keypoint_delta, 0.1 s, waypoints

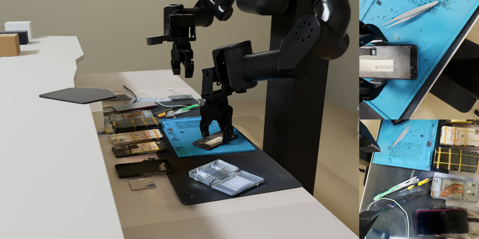R 11 337 1451, 4 99 -10, -36 11 93, 107. L 111 460 1158, 0 100 0, 73 0 -68, 70. Camera 468, 0 32 95, 100 0 0

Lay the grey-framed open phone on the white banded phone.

R500500500500500501500499501 L498499499489499515517500488
